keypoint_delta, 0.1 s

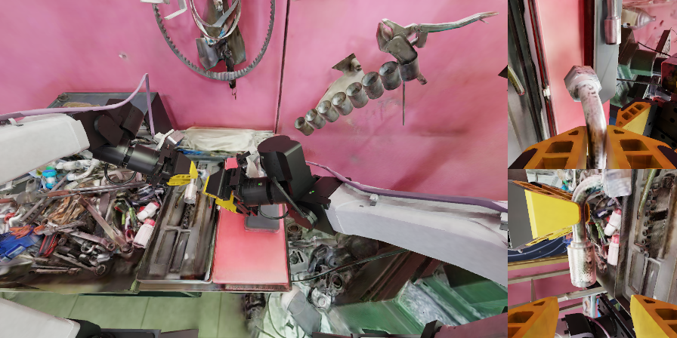R -89 385 222, -92 38 14, 39 92 3, 49. L -153 392 280, 79 61 4, 61 -79 0, 12. Camera 557, 0 79 61, 100 1 0

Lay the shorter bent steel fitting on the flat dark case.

R497494500498490499499499502 L501493498493509502508490503
